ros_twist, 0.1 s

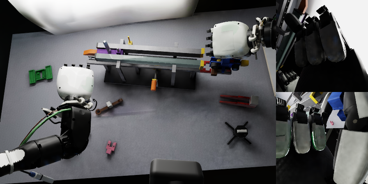R 477 -149 168, -37 -1 -93, -9 -100 4, 20, tips 48 96 68, 50 50 73, 23 76 8, 36 74 -7, 49 74 -22. L 344 275 179, 31 -21 -93, 95 11 29, 30, tips 27 -107 64, 26 -52 67, 13 -81 2, 28 -79 -10, 44 -78 -23. Camera 142 22 852, 28 12 -95, 7 -99 -11

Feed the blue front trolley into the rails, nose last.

right_twist: {linear: {x: 0.006, y: 0.001, z: 0.008}, angular: {x: 0.11, y: -0.10, z: 0.19}}
right_gripper: {position: 0.000}
right_thumb: {thumb_x: 0.000, thumb_y: 0.000, thumb_z: 0.000}
right_index: {index_x: 0.000, index_y: 0.000, index_z: 0.000}
right_middle: {middle_x: 0.000, middle_y: 0.000, middle_z: 0.000}
right_ring: {ring_x: 0.000, ring_y: 0.000, ring_z: 0.000}
right_little: {little_x: 0.000, little_y: 0.000, little_z: 0.000}
left_twist: {linear: {x: 0.000, y: 0.000, z: 0.000}, angular: {x: 0.00, y: 0.00, z: 0.00}}
left_gripper: {position: 0.035}
left_thumb: {thumb_x: 0.000, thumb_y: 0.000, thumb_z: 0.000}
left_index: {index_x: 0.000, index_y: 0.000, index_z: 0.000}
left_middle: {middle_x: 0.000, middle_y: 0.000, middle_z: 0.000}
left_ring: {ring_x: 0.000, ring_y: 0.000, ring_z: 0.000}
left_little: {little_x: 0.000, little_y: 0.000, little_z: 0.000}
